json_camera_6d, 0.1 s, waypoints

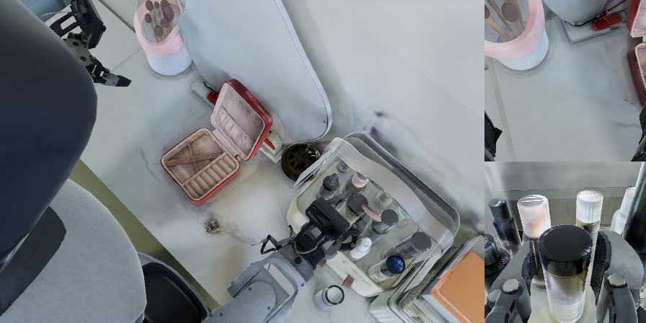R 213 82 840, 74 -63 25, 68 69 -26, 46. L -261 -216 938, 71 -16 69, 50 81 -32, 121. Camera 1021, 0 -36 -93
{"right": {"position": [0.213, 0.082, 0.840], "rotation": [0.004, -0.361, -0.933, 0.676, 0.688, -0.263], "gripper": 0.046}, "left": {"position": [-0.261, -0.216, 0.938], "rotation": [0.501, -0.568, -0.653, 0.496, 0.806, -0.321], "gripper": 0.121}}

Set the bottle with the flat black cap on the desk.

{"right": {"position": [0.213, 0.082, 0.840], "rotation": [0.005, -0.369, -0.929, 0.676, 0.686, -0.269], "gripper": 0.044}, "left": {"position": [-0.261, -0.216, 0.938], "rotation": [0.501, -0.568, -0.653, 0.496, 0.806, -0.321], "gripper": 0.121}}
